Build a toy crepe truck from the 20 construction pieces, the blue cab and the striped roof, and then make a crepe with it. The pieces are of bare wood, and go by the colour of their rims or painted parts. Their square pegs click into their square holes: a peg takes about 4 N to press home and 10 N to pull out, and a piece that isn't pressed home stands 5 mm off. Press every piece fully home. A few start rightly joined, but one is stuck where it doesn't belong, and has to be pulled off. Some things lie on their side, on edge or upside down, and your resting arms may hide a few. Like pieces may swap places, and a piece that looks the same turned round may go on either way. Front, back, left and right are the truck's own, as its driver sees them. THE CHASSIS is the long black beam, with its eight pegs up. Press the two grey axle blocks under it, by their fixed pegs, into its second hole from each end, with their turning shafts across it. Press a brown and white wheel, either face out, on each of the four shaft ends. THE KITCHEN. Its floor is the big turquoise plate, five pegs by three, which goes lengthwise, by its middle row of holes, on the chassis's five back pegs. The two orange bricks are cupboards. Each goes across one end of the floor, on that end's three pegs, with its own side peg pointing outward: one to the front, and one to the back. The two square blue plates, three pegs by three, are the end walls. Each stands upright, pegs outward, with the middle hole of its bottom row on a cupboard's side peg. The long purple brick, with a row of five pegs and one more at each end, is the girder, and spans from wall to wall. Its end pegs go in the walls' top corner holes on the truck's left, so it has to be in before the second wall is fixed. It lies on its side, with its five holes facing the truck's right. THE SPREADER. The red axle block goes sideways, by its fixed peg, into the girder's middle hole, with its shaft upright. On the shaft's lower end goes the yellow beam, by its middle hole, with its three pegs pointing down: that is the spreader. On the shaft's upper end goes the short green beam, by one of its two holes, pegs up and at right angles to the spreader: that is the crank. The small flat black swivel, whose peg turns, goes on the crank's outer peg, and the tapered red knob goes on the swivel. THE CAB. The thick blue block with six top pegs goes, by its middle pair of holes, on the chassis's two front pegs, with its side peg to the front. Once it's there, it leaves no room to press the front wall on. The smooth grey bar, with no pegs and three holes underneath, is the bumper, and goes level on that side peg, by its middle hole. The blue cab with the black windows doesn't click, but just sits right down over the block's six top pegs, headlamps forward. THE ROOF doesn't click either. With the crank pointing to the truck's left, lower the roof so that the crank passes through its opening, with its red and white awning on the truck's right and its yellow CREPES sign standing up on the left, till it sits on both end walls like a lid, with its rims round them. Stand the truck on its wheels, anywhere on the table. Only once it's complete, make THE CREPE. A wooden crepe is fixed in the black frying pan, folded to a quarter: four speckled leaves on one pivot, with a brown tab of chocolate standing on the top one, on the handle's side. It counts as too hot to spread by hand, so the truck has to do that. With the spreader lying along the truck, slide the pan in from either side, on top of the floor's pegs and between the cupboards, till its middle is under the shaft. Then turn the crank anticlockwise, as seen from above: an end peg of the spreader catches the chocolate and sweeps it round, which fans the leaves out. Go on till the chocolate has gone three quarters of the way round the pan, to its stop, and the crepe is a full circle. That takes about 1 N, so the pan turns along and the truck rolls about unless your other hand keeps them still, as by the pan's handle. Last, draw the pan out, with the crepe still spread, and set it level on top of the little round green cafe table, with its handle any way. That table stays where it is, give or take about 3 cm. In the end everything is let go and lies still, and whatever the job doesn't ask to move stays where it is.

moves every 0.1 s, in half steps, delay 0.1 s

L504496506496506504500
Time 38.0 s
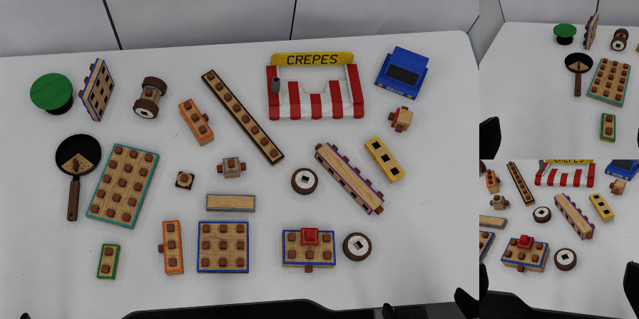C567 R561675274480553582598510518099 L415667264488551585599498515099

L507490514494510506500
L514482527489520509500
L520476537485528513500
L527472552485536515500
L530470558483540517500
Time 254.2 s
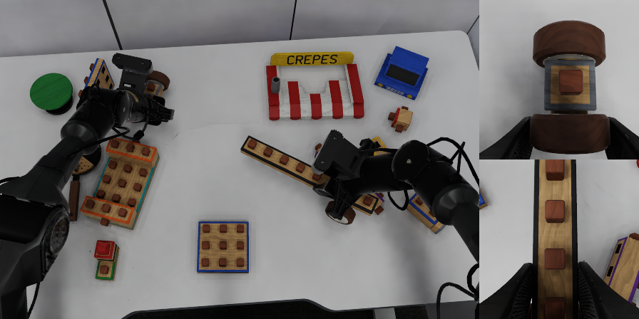C567 R537705331458587527554500584031 L456719373513587548597499475051

R543496521502514500490 L564500440498506504490
R525496514502508500490 L560504442500506504490
R509496509 L560498444502506502490
R502496506 L558496443502506502490
R500496504 L558494441504508500490
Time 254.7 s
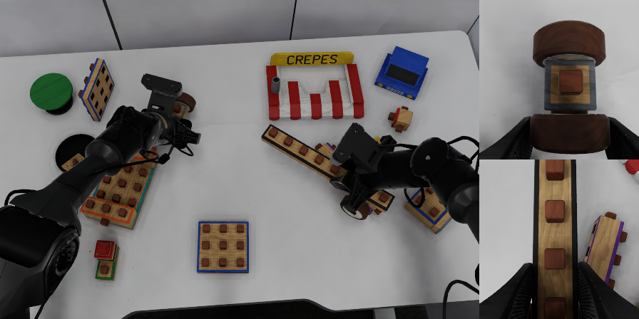C567 R541706333460587529558500581031 L469720360513588545596500470051

R500496504 L556496437504508500490
R500496504 L554496437504508500490
R500496504 L550496437502508500490
R500496504 L544496443502510498490
R500496504 L535496450502508498490
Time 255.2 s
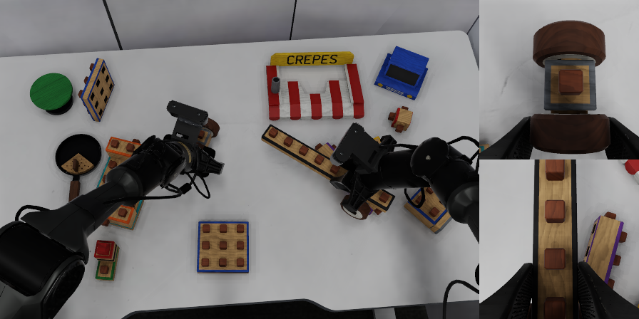C567 R541705333460587529558499582031 L479721346517588544593500464051

R500496504 L529496460502506498490
L522496471
L517500477504504500490
L513502483
L511504485502504500490
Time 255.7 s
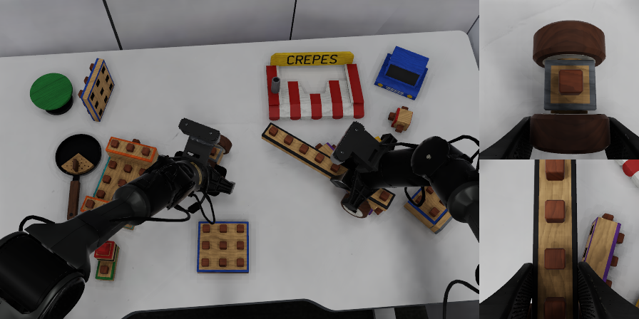C567 R541705333460587530558499582031 L483722340518588544593500462051

L509504487
L509504489
L509504489502504500490
L509504489
L506502492
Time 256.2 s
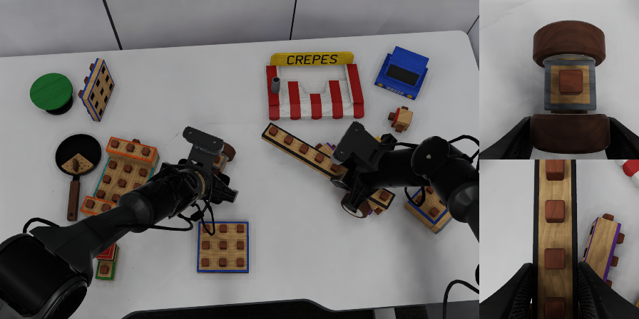C567 R541705333460587530558499582031 L485724337520588544592499461051

L504498496
L502496498
L502496500
L502496500
L502496500
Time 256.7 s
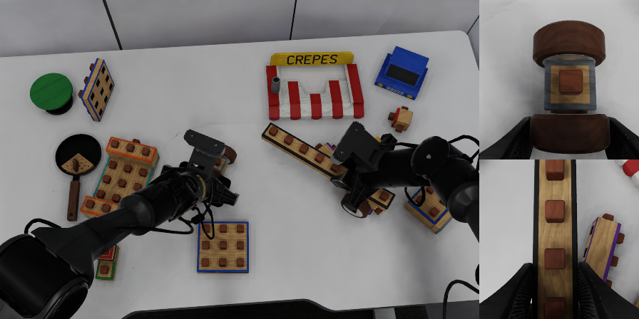C567 R541705333460587530558499582031 L485724337520588544592499460051

L502496500
L502496500
hold
hold
hold
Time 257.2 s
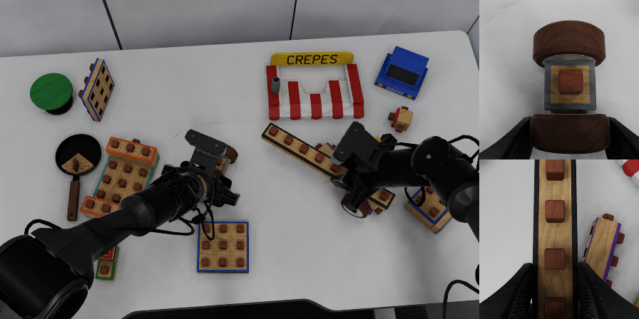C567 R541705333460587530558499582031 L485723337520587545592500460051

hold
L498506500
L498512500
L498518500
L498516498
L498522498496500502490
L496526498
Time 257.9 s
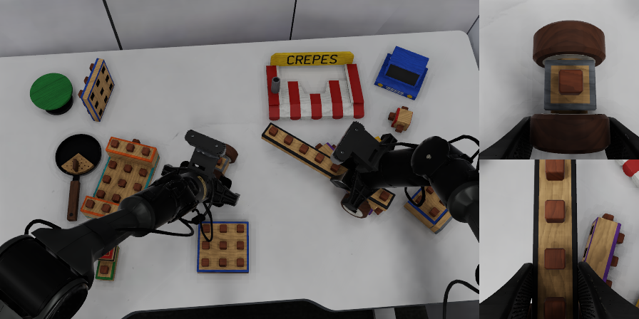C567 R541705333460587530558499582031 L485724337520587545592500460051

L498524498
L498518500
L498512500
L500510500
L500510500
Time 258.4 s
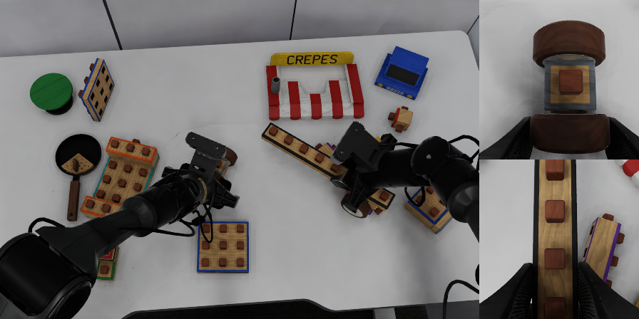C567 R541705333460587530558499582031 L485726337519588544592500460051

L500510500
L498508500
L498504502
hold
hold
R484504503
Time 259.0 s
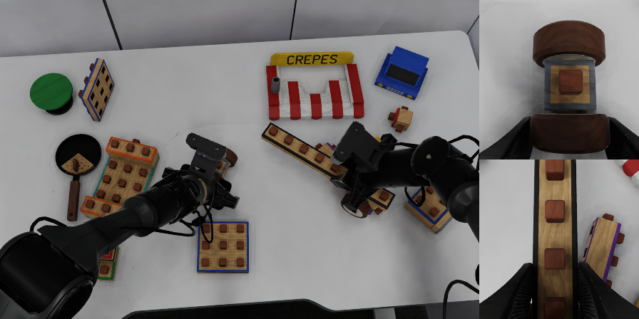C567 R541705333460587530558499582031 L485727337519588544591500460051

R470508504498496500490
R447512509500492500490
R429520508498490500490
R419526507498488500490
R415528507500490500490
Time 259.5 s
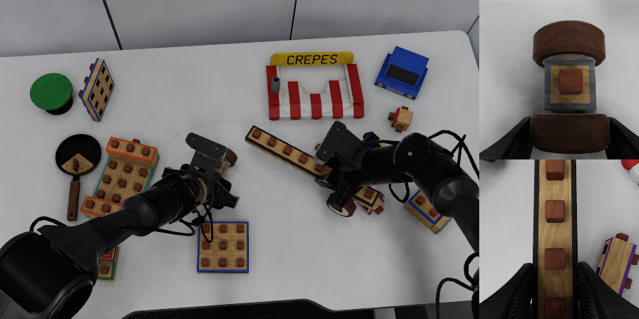C567 R531707334457587526552501585031 L485727337519588544592500460051

R432524506500492500490
R438522504502494498490
R444520503502494498490
R448518501
R458518501502496498490
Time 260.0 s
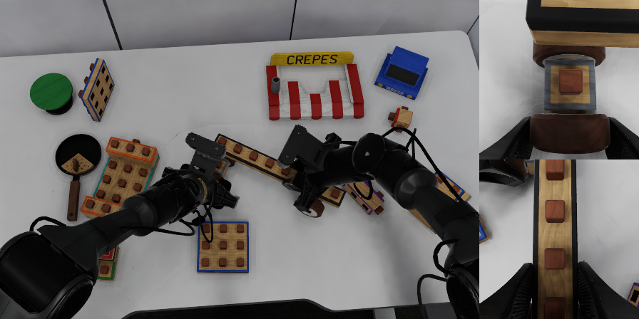C567 R517711333456587522547501588031 L485727337519588544592500460051

R468516502
R476518503502498498490
R482518503
R484520503
R484520503502498500490
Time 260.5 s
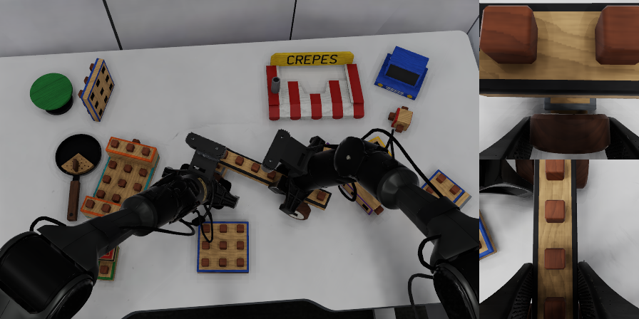C567 R513713333456587522546501589031 L485727337519588544592500460051

R486520501
R486520501
R488516501
R492514500
R496512500
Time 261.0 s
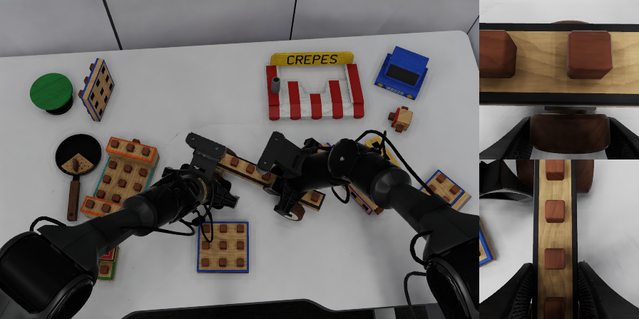C567 R511715333455587522545501589031 L485727337519588544592500460051

R498510500
R498510500
R498510500
R498508498
R498506498
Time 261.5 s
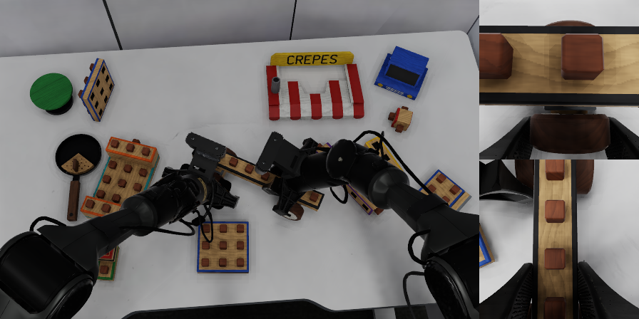C567 R511715334455586522545500589031 L485727337519588544592500460051

R500504496
R502504498
hold
hold
hold
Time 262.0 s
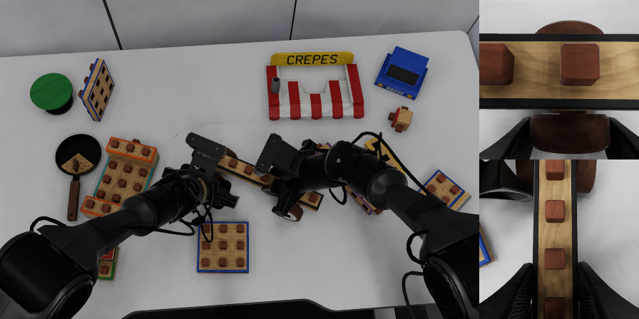C567 R511716333455587522545500589031 L485727337519588544592500460051

hold
R502504502
R504508506500498500490
R502508504
R500506502
R502502504
R502500504
R502500504
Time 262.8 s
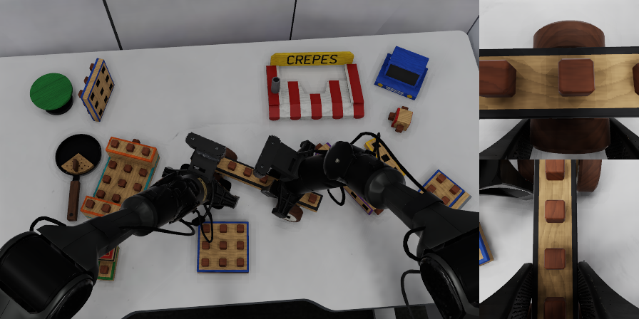C567 R510718333455587521543500590031 L485727337519588544592500460051

R502500502
R502500502
R502500502
hold
hold
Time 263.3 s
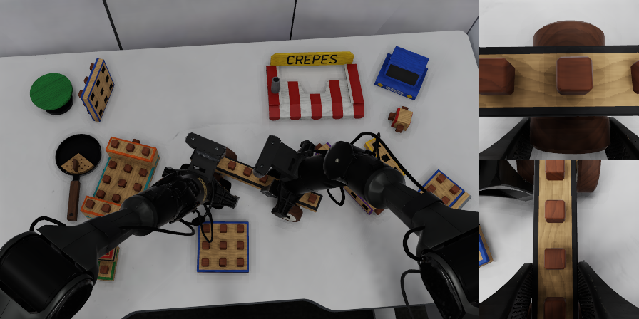C567 R511718333455587522544500590031 L485727337519588544592500460051

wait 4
R502500502
hold
R502502502
hold
hold
R500500500
R500502500
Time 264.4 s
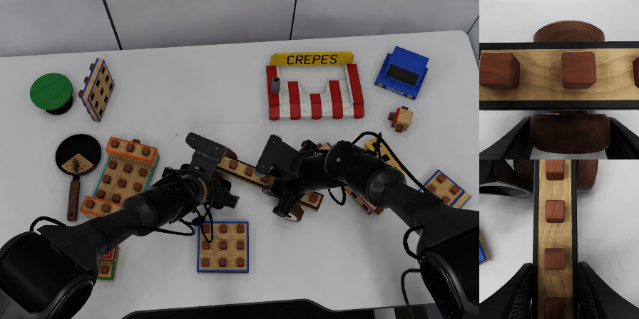C567 R511718334455587522544500590031 L485727337519588544592500460051

hold
R500504500
R500504500
R500506500
R500506500
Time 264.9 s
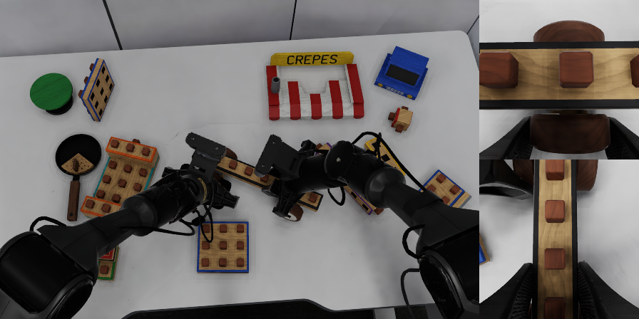C567 R511719334455587522544500590031 L485727337519588544592500460051

R500508500
R500508500
R500504500
hold
hold
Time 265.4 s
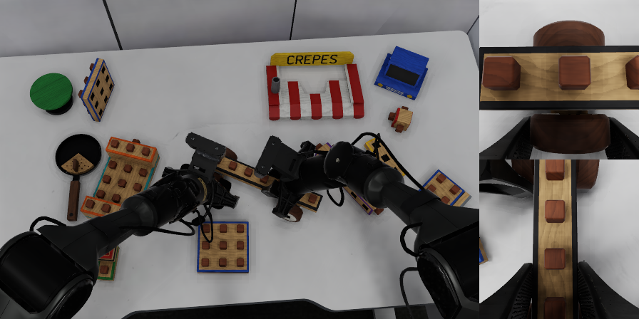C567 R511719334455587522544500590031 L485727337519588544592500460051

hold
R507528484494498496490
R514554471486498493490
R514554469486498493490
R519570457481496491490
R524586443475494486490
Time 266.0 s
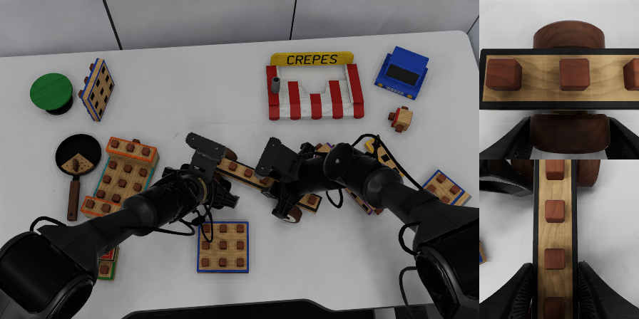C567 R510720334454586522544501590031 L485727337519588544592500460051

R523582445475494486490
R523578449477494487490
R523576449477494487490
R523576449477494489490
R516550469485496491490
R507524486494498496490
R504510496498498498490
R500496502502500500490
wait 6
R507522486494498496490
R514542473487496491490
R519562459481496489490
R523582445475496486490
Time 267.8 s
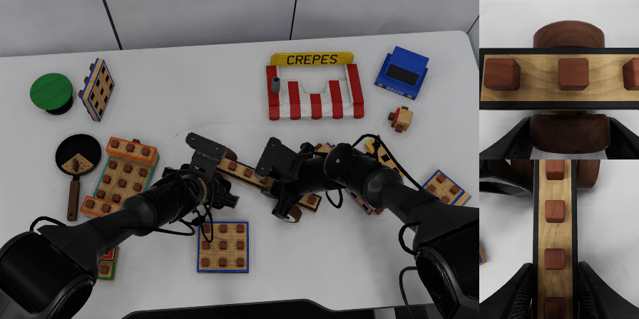C567 R510720334454586522544500590031 L485727337519588544592500460051

R528596434469494486490
R533606426465494484490
R531602428467494484490
R530594430469494484490
R530594430469494484490
R530594430469494484490
R523574445475494488490
R516556461483496491490
R512538475488496493490
R507522486492498496490
R502510494496498498490
R500496502502500500490
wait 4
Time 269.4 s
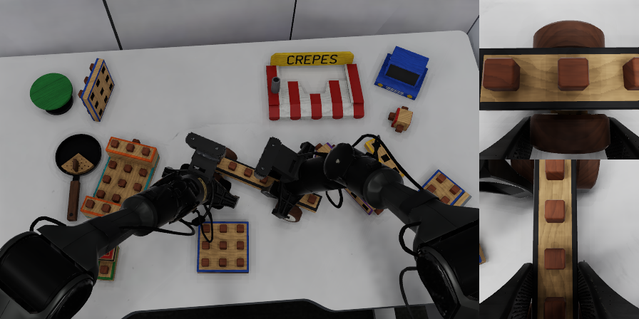C567 R510720334454586522543500590031 L485727337519588544592500460051

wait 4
R500494500
R500486500
R500488498
R500490500
R498492500
R498492500
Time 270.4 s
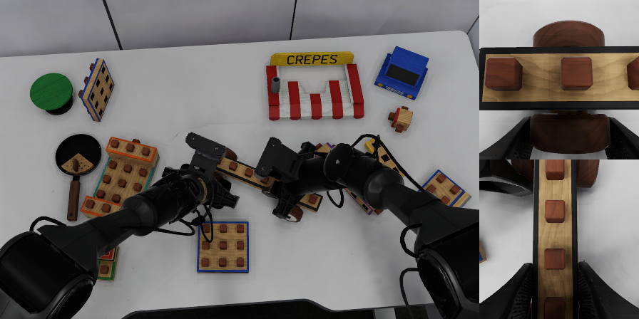C567 R511720334455587522544499590031 L485727337519588544592500460051

R498492500
R498492500
R498492500
R498492502
R498492502
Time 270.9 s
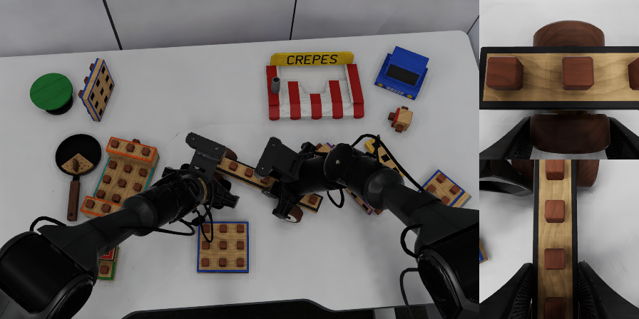C567 R511720333455587522544500590031 L485727337519588544592500460051

R498494504
R498494504
R498494504
R500496504
R500496502
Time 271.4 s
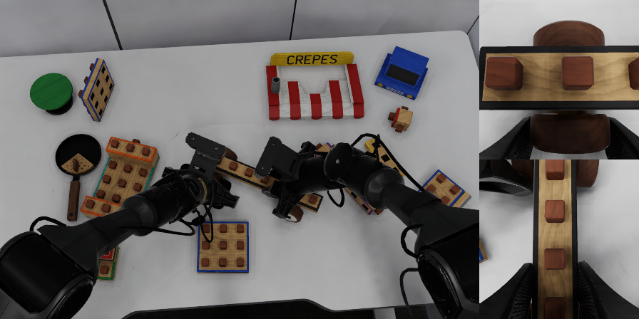C567 R511719334455587522544500590031 L485727337519588544592500460051

R500496502
R498496502
R500496502
hold
hold
hold
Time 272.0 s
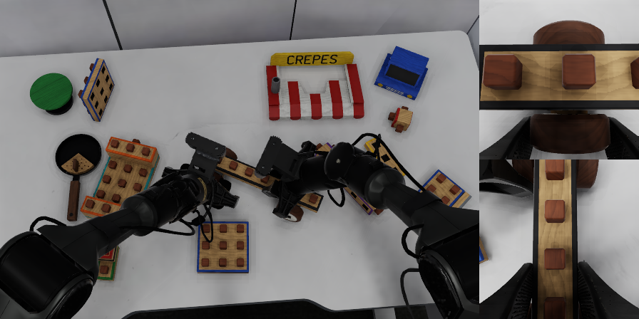C567 R511719334455587522544500590031 L485727337519588544592500460051

hold
R505526486492498498490
R512552471484496493490
R517574457477496491490
R521594445471496486490
R529610428465494484490
R538626410459492481490
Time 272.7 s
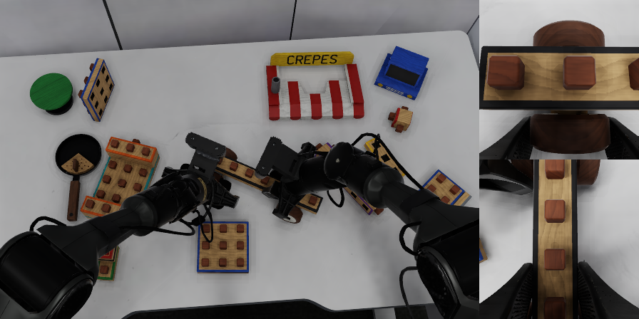C567 R511720333455587521544501590031 L485727337519588544592500460051

R537622414461492482490
R542632400457490479490
R542632400457490479490
R542628402457490479490
R542628402457490479490
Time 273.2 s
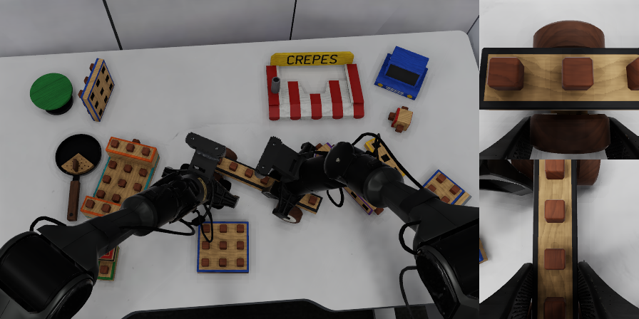C567 R511720334455587521544502590031 L485727337519588544592500460051

R542628402457490479490
R542628402459490477490
R544628401459490477490
R544626401459492477490
R544626401459492477490
R544626401459490477490
R544626401459490477490
R544626401459490477490
R544626401459490477490
R544626401459490477490
R500500500500500500490
hold
R507526486492498496490
R507528486492498496490
R507526486492498496490
R502514494496500498490 L500500500500500500516
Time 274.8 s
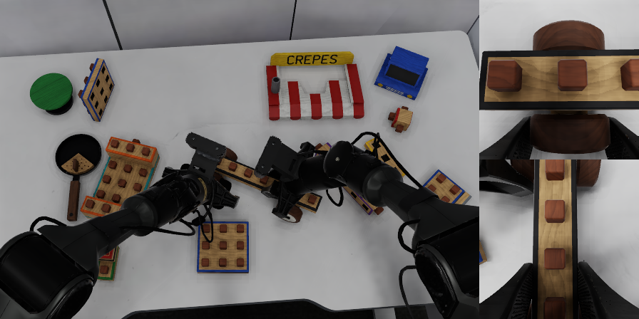C567 R511721334455587520544502590031 L485727337519588544592500460051

R498502504500500500490 L500500500500500500516
R498502504 L498488492500500500513
L495476486
L489456475
L490440469
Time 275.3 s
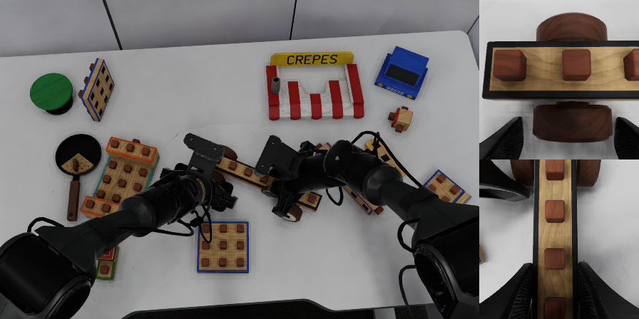C567 R510721334455587520544502590031 L483725335518588543592500461065

L495448476
L503470484
L505486490
L504492492
L504492492
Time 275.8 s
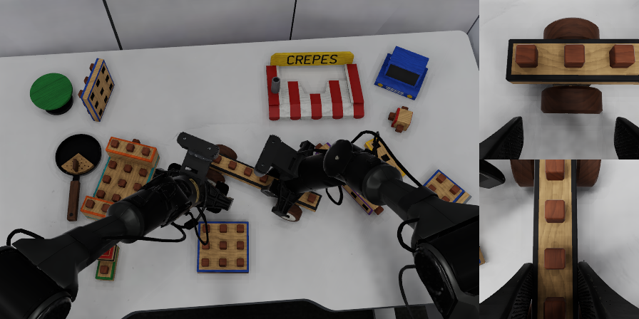C567 R510721334454587520544502590031 L482719333518588544592500461065

R500502498500500500515 L506490494
R500502498500500500515 L506490494
R500502498500500500512 L506492496
L504496498
hold
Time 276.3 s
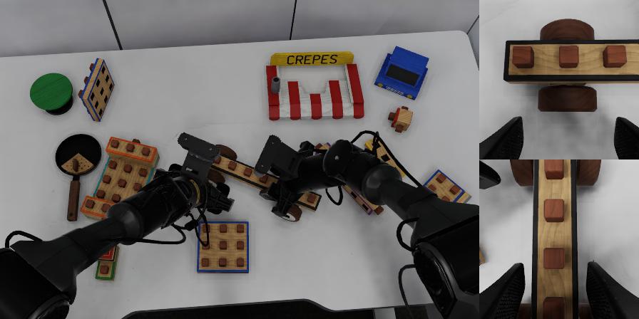C567 R510721334455587520544502590045 L483718332519588544592500460065

hold
hold
R506488494
R512476493
R512476493
R516476493
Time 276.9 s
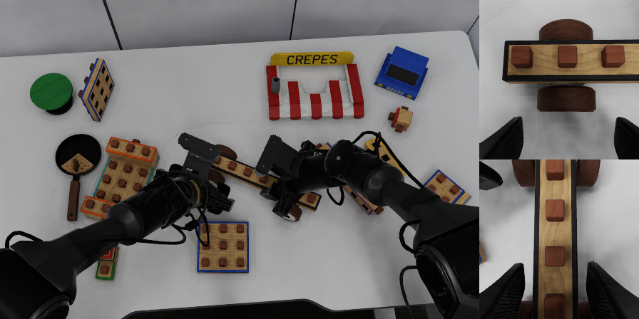C567 R511718334454586521544501590045 L483718332519588544592500460065

R517478491
R517478491
R514478493
R512480493
R513482491
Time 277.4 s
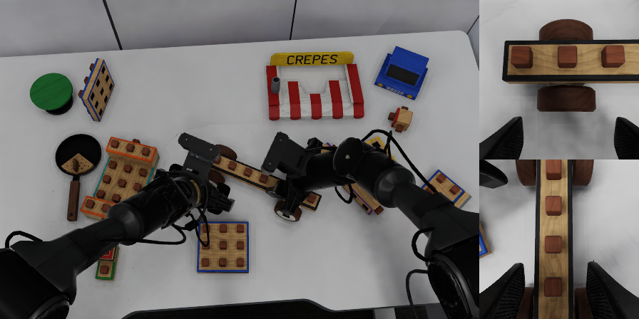C567 R514715333454586521543501590045 L483718332519588544592500460065

R513482491
R512484493
R510490495
R506494496
R504496496
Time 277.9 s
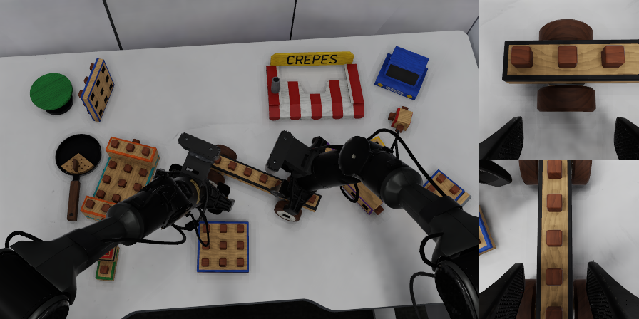C567 R515713333454586521543501590045 L483718332519588544592500460065

R504496496
R504496496
R504496496
R502498498
hold
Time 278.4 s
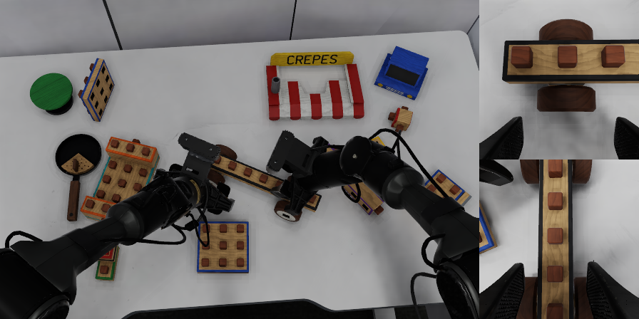C567 R515712332454587521544501590045 L483718332519588544592500460065

hold
hold
L486488503504498498500
L472478506506498496500
L447462511512496493510
L433450516519494489510
